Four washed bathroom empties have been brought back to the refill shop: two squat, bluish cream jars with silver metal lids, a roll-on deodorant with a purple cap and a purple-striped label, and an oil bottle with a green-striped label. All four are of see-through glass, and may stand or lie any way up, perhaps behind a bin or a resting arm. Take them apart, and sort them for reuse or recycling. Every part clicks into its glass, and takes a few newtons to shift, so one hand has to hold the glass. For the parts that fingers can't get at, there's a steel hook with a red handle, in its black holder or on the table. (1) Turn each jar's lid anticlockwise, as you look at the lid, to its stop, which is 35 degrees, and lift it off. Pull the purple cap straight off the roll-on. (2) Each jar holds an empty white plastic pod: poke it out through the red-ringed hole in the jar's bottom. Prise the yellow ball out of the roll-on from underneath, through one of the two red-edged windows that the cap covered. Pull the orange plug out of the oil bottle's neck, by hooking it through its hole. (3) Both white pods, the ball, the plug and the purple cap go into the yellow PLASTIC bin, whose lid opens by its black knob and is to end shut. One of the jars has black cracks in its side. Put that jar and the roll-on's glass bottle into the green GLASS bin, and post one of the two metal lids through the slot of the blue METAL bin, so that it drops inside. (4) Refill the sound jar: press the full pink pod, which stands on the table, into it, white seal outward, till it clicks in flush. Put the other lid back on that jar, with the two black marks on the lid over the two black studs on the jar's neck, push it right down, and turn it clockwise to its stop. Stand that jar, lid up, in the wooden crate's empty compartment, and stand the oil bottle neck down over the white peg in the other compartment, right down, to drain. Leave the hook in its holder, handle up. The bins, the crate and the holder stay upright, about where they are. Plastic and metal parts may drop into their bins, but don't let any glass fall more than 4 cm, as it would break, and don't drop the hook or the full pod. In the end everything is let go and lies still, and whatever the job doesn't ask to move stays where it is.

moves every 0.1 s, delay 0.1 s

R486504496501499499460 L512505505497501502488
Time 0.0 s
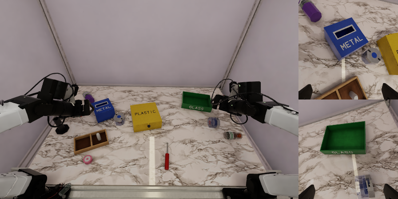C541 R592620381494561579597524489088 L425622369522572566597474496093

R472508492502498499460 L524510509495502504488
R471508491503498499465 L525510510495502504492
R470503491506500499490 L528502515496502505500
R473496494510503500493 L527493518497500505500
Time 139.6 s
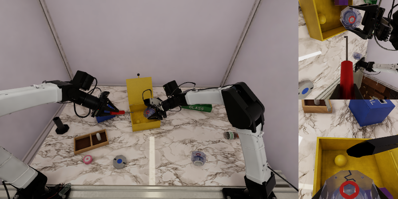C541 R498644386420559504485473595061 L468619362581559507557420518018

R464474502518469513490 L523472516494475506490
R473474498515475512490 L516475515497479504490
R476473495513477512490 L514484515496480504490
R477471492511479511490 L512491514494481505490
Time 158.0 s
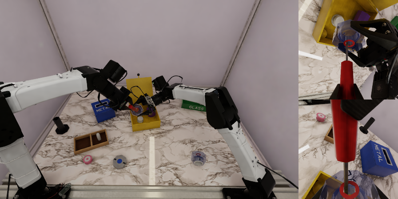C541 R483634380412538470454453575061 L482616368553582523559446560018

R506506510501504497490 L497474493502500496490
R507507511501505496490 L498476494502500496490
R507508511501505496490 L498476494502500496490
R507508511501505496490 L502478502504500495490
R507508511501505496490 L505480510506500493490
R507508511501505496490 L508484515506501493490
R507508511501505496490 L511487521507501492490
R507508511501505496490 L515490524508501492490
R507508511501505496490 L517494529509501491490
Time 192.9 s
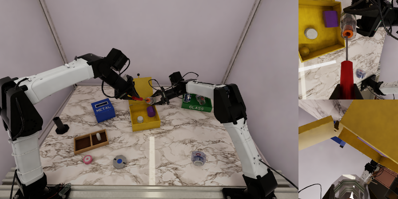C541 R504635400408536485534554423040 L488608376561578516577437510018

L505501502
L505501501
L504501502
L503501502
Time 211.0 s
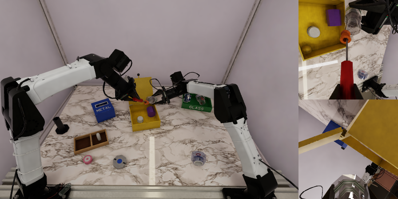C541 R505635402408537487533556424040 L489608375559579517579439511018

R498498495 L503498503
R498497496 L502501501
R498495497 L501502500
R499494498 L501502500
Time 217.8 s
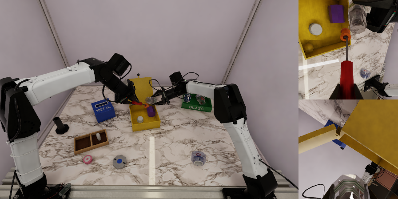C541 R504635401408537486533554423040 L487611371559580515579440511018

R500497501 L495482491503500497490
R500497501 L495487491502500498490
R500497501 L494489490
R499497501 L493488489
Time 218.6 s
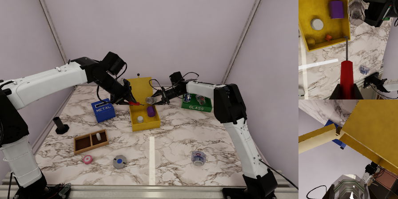C541 R504635401408537486533554423040 L485609368559579516579439511018

R500497501 L498489497
R499497501 L498490497
R499497501 L498490497
R499497501 L498490497
R500497501 L498491498
R500498501 L499494498
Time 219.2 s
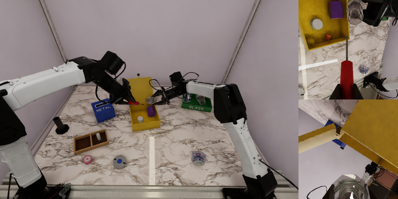C541 R504635401408537486533554423040 L484606367560578517578438510018

R500498501
hold
hold
hold
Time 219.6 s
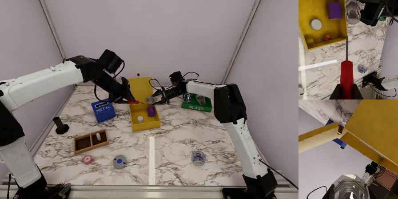C541 R504635401408537486533555423040 L484606367561578517577437510018

hold
hold
L490498510501498500490
L479494521502496500490
L480494520502496500490
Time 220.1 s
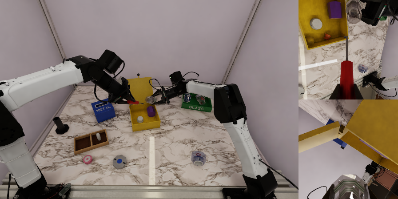C541 R504635401408537486533555423040 L484606367560578517578438510018

R498495496504499499490 L474490527503494500490
R497491492508498498490 L471486530505494499490
R496488490510498498490 L470485531505494499490
R494483486514498496490 L466485534506493500490
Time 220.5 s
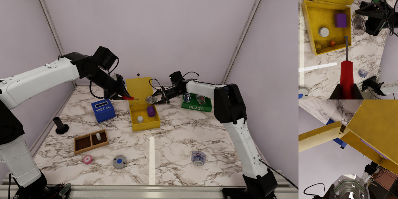C541 R504634401408537486534558426040 L474603376558577525576437516018

R491479483518498495490 L466485534506492500490
R491478483520499494490 L469487532506493500490
R489480484521499494490 L467489534506492501490
R489485487522499494490 L465490535506492501490
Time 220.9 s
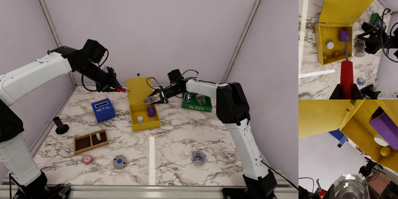C541 R500629395410541488538565435040 L466599383557576532574436519018

R490490490521500494490 L466491535505493502490
R486492489523500493490 L466493537505493502490
R483491487526500492490 L466496537504494503490
R479488486529499492490 L475502528502496503490
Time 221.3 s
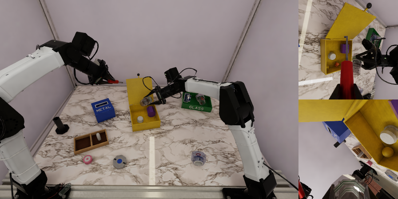C541 R494627390412548493545574450040 L456593393554573542572434522018

R477486485531499492490 L484505518501498502490
R476486487532499493490 L492507510
R477488489533500493490 L496506507
R477489492533501493490 L496506507
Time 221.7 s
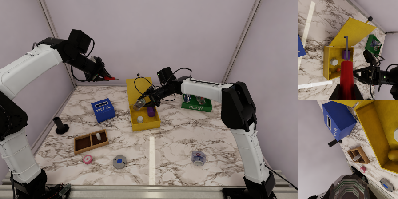C541 R486624383415553498550581469040 L454593395553573543572434523018

R477490493533501493490 L496506507
R476488494533501493490 L496506507
R475487494534501494490 L497505506
R475486495534502494490 L499502504
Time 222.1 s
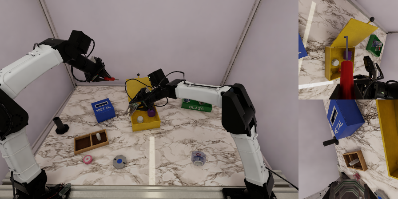C541 R477625377418557507557582492040 L453595396552574542573436523018

R475483496535502495490 L500498502
R475482497535502496490 L501497501
R475481498535502496490 L501497501
R474480499535502496490 L501497501
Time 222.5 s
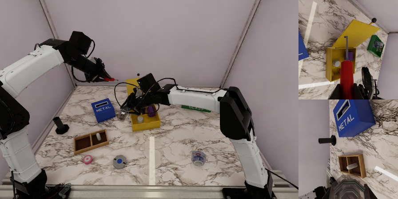C541 R468625371421559517561578515040 L453595397552574542573436523018

R473480500535502497490 L501498501
R471480502536502497490 L501498501
R469482503536502498490
R468487505536502497490
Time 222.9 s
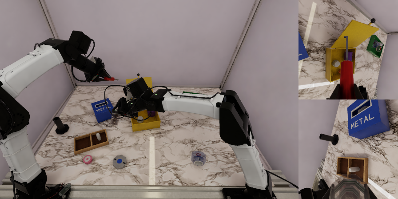C541 R459620364422556527562569538040 L453595397552574542573436522018

R468496505535503496490
R469502505534503495490
R470502504533504495490
R471499504534503496490
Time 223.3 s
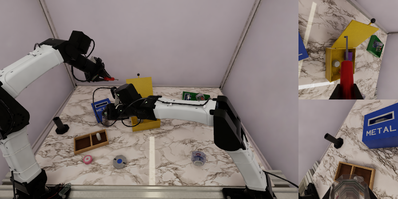C541 R448622359422551537562551560040 L453595397552574543573435522018

R472495505534504497490
R474495505535503498490
R477496507533504499490
R484495509527505500490
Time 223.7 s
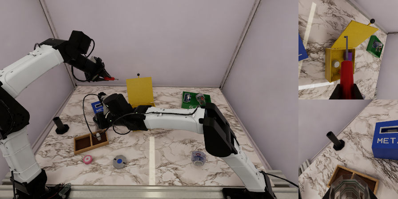C541 R440625355422544544559531574040 L453595397552574543573435522018

R487496511524506501490
R489494512523506501490
R490492512522506502490
R491493510520506502490
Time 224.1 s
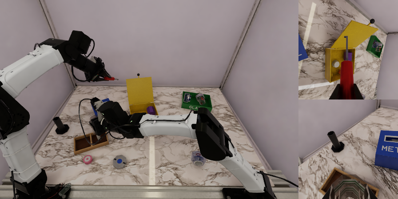C541 R437627355422540548558519579040 L453595397552574543573435522018

R493495509518506503490
R495497509517506503490
R497499510516506503490
R498502510515506502490
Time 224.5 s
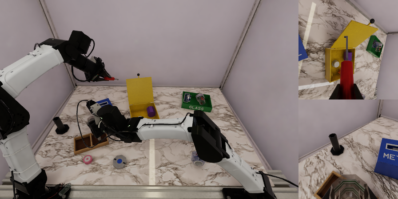C541 R435626355420533551556509582040 L453595397553574543573435522018

R500505510512507501490
R502509509509507501490
R504510508506507500490
R504508508505508501490
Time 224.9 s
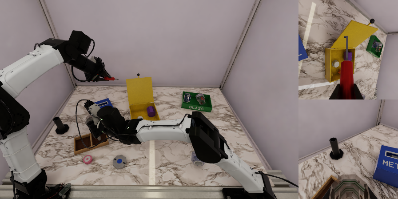C541 R434625355420530552555504583040 L453595397553574543573435522018

R505508508504508501490
R505509508504508501490
R504509507504507500490
R504507507503506500490
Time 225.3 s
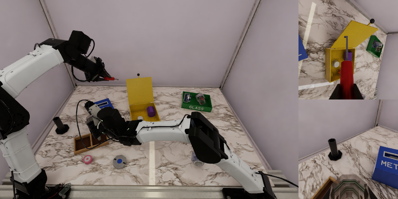C541 R434627356421528555558503581040 L453595397553574543573435522018

R503502506502504500490
R503497504501503501490
R501494503
R500495501
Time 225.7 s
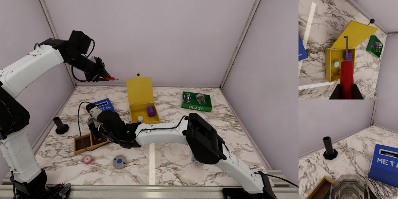C541 R435628357424527559561501579040 L453595397553574543573435522018

R500497500
R500497500
R500498499
R500498500
R500498499
R500498499
R500498500
R500498499
R500498499
R500498499
R500498500
hold
